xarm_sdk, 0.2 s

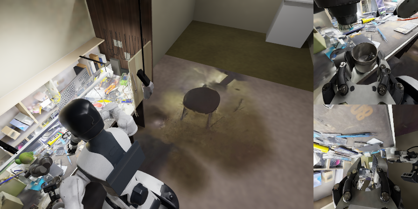R 329 75 105, 27 52 -81, -88 47 0, 29. L 271 255 62, 85 -52 -10, -53 -85 -8, 59. Camera -526 269 1293, 33 -59 -74, -87 -49 0
right.set_servo_cartesian([329.1, 74.9, 105.4, 179.8, 36.0, -117.9])
right.set_gripper_position(205)
left.set_servo_cartesian([271.2, 254.5, 61.7, -140.9, -82.3, -70.8])
left.set_gripper_position(418)

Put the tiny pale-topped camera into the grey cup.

right.set_servo_cartesian([329.4, 74.1, 105.5, 179.8, 36.0, -117.9])
right.set_gripper_position(213)
left.set_servo_cartesian([271.1, 254.7, 61.4, -140.5, -82.3, -71.2])
left.set_gripper_position(341)
